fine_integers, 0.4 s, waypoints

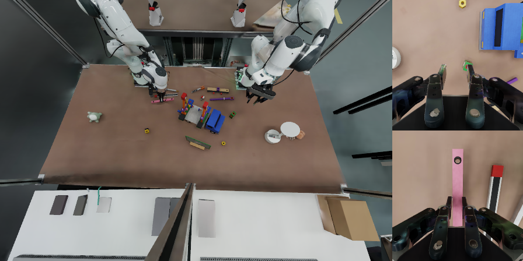R 265 -301 69, 1 -25 -97, -98 -18 4, 18. L 452 368 365, 19 -8 -98, -42 -91 0, 32. Camera 877 25 1053, -31 0 -95, -2 100 0
26538,-30108,6914,22660,-18823,2424,1766,45153,36782,36523,30147,-6607,3115,3206

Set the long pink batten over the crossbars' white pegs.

26686,-30748,11580,22789,-18867,3073,0,45154,36771,36513,30147,-6604,3117,3204
